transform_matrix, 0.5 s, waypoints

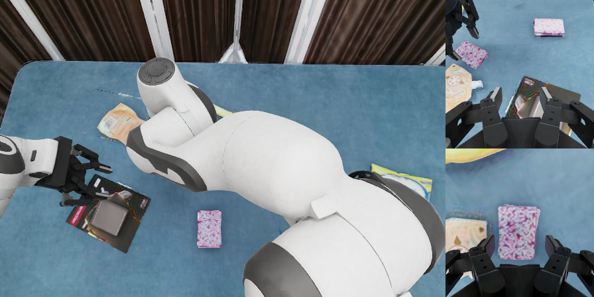R 573 122 44, -1 0 -100, -42 -91 0, 68. L 424 272 133, 2 -60 -80, -100 -4 0, 52. Camera 232 -8 874, 36 1 -93, 4 -100 1
right matrix: 0.908 -0.419 -0.006 0.573 -0.419 -0.908 0.001 0.122 -0.006 0.002 -1.000 0.044; gripper: 0.068
left matrix: 0.028 -0.999 0.023 0.424 -0.799 -0.036 -0.600 0.272 0.600 -0.001 -0.800 0.133; gripper: 0.052

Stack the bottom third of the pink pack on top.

right matrix: 0.909 -0.417 -0.005 0.577 -0.417 -0.909 -0.002 0.125 -0.003 0.004 -1.000 0.018
left matrix: 0.030 -0.999 0.021 0.424 -0.800 -0.037 -0.599 0.272 0.600 0.002 -0.800 0.133
